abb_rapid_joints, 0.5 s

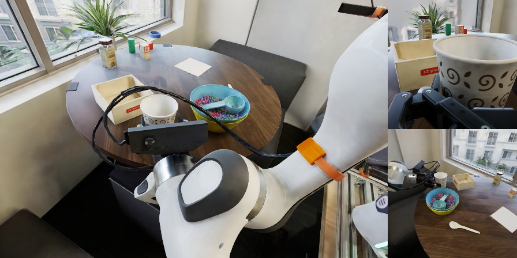R joints 27 32 14 -108 -98 93 -42, 656 214 64, 73 -67 -8, -68 -74 0, 88. Camera 418 512 397, 31 -65 -69, -85 -52 11
MoveAbsJ [27.5,32.5,13.7,-107.6,-98.2,93.1,-41.9], vmax, fine, tool0;
g_MoveTo 87.9;

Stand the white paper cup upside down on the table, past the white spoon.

MoveAbsJ [27.8,34.7,13.7,-104.6,-97.2,92.5,-42.6], vmax, fine, tool0;
g_MoveTo 88.0;
